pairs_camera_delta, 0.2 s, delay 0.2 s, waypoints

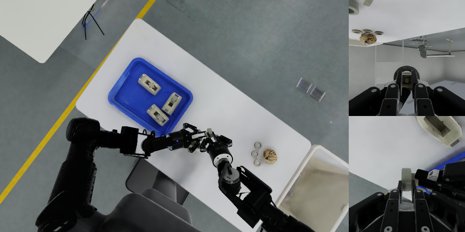R 160 84 823, -9 -47 88, -98 18 0, 18. L 131 83 850, 92 -17 36, -19 -98 4, 17. Camera 1003, 0 -3 -100

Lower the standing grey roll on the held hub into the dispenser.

R: position x=-1 y=+2 z=+1 rotation rx=-0.5 ry=-0.4 rz=-0.1 grip=-18 | L: position x=+6 y=+1 z=+2 rotation rx=+1.3 ry=+5.8 rz=+0.3 grip=-15
